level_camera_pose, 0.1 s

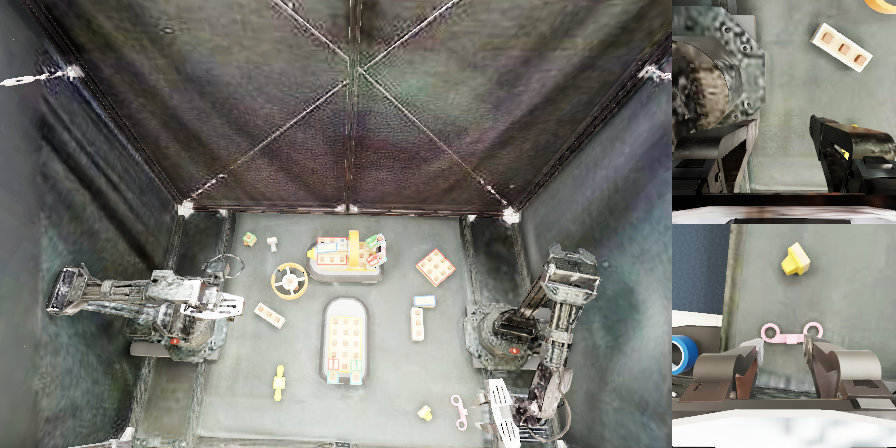R 366 1111 -12, -35 93 -7, -8 4 100, 36. L -309 1028 226, 0 100 0, 100 0 -3, 45. Camera 1228, 0 90 44, 100 0 0
R592778247465593493492504600036 L423757307500600500600500497045

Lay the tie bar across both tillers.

R592786248465594496490501600036 L423757307500600500600500497046
